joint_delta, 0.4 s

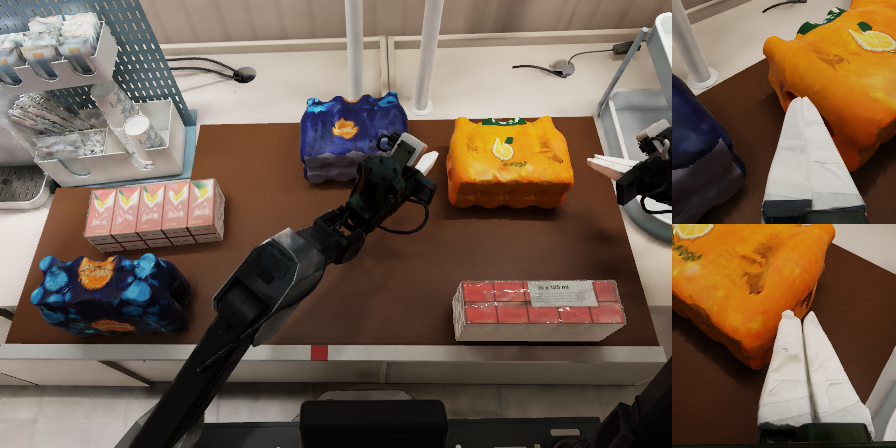R joints -27 124 -76 0 49 -42, 482 -420 165, 74 48 -47, 55 -83 1, 0. L joints -42 152 -108 -30 -1 -2, 505 -132 166, 72 -66 -23, -68 -74 0, 0. Camera -23 3 908, 47 4 -88, -1 -100 -6

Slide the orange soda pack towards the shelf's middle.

R502609483462534444500 L491612430459502501500
